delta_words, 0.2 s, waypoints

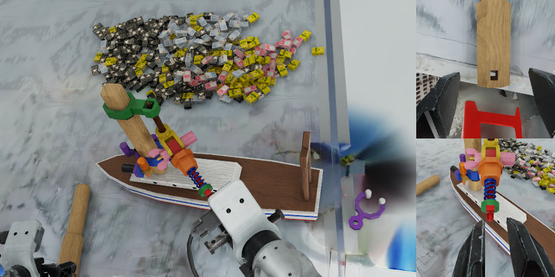R -100 546 268, -52 35 78, 83 -2 56, 17. L -419 671 228, -1 90 44, 100 1 0, 59. Camera 717, -17 81 56, 98 21 0

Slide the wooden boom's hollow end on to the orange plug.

R right 0 tipaway 0 open 1 L left 1 down 12 away 5 cw 1 open 1
